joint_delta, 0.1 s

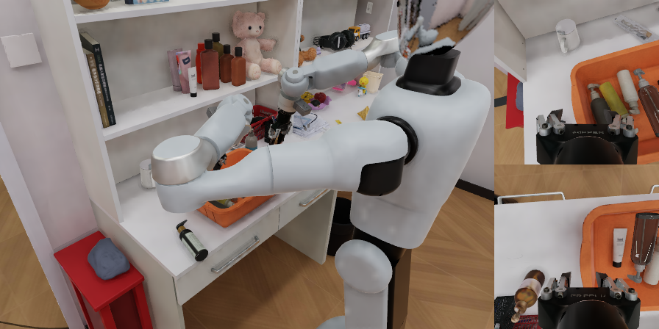R joints 31 41 -79 102 -25 25 -65, 522 -238 174, 28 -4 -96, 15 99 1, 43. L joints -16 -43 62 -108 -132 38 -66, 555 129 208, 51 -4 -86, -30 -94 -14, 74. Camera -159 778 835, 54 -66 -53, -78 -63 0

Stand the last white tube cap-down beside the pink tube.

R488548502462526496495503 L464508550524450533510501
